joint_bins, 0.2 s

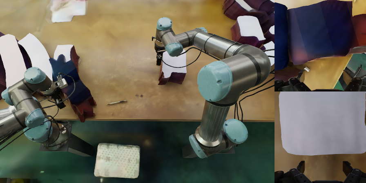R joints 111 -70 103 -124 -90 -62, 489 -139 96, 0 0 -100, -99 12 0, 87. L joints 41 -142 154 -103 -90 -169, 199 443 93, 0 -1 -100, -87 -49 0, 88. Camera -194 -20 1095, 41 2 -91, 1 -100 -1

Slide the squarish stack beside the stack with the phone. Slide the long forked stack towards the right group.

128 130 129 125 128 128 254 128 131 132 121 128 128 255
